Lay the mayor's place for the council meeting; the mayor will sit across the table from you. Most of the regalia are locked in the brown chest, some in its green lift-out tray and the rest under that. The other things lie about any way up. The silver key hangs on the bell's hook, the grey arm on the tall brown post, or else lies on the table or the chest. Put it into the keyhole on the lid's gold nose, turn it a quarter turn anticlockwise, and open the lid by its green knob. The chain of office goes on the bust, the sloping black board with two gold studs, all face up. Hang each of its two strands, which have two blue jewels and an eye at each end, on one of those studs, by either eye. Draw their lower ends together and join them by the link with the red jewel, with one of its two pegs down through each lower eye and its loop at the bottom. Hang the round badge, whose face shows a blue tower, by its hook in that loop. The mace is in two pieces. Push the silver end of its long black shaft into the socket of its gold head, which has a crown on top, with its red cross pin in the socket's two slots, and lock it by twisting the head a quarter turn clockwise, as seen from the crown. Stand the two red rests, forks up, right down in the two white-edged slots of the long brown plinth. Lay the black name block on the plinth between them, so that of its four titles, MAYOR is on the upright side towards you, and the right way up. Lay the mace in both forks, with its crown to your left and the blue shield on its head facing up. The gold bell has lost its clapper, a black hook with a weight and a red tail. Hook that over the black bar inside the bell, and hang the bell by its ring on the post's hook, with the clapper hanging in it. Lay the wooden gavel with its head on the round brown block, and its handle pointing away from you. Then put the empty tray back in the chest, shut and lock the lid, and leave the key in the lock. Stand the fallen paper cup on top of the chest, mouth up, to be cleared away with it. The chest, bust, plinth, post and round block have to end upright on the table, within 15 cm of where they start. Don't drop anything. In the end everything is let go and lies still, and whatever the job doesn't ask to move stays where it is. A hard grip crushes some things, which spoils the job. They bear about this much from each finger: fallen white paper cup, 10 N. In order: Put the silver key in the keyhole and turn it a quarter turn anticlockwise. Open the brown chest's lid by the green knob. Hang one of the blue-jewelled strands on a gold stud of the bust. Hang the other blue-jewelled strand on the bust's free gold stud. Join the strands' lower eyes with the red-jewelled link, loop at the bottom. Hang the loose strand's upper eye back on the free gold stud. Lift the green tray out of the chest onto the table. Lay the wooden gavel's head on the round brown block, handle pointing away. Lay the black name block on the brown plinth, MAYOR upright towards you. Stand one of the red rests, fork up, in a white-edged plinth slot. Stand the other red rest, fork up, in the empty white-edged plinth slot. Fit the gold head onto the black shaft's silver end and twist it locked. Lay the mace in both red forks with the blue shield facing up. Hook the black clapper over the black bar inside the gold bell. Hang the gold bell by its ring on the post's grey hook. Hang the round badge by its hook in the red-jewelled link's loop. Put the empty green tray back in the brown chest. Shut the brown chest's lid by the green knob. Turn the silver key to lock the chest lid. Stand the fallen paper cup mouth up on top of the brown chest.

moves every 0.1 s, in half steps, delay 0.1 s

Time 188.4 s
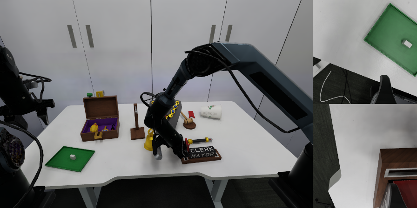C529 R531617358557582508487500599029 L402574346488597523590501544049

R494512502
R492516502
R494520502
R496522502
R496516502
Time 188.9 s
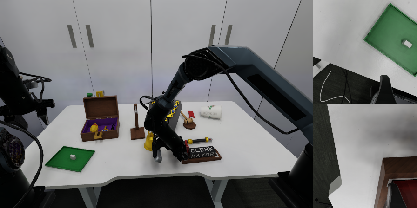C529 R531619357557582508487499599029 L402574346488597523590501544049

R498512500
R498510500
R498510500
R498510500
R498510500
R498510500
R498510502
R498510502500500502520
R498510500500500502520
R498508500500500502515
R500508492
